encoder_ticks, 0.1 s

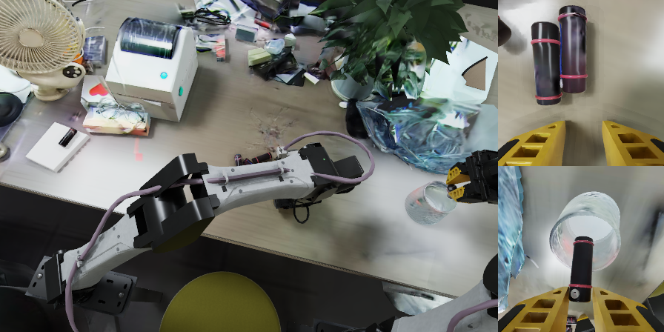R joints -25 112 102 -81 -10 56, 344 -426 142, 6 17 -98, -98 -15 -9, 18. L joints -58 143 123 -68 -15 -80, 297 -94 15, 24 11 -96, 38 -92 -1, 29. Camera 24 -7 698, 43 3 -90, 20 -98 7
1760,3322,3207,1124,1932,2683,18,1388,3672,3448,1275,1881,1137,29

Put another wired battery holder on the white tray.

1761,3309,3170,1142,1936,2688,5,1407,3672,3444,1278,1889,1151,30
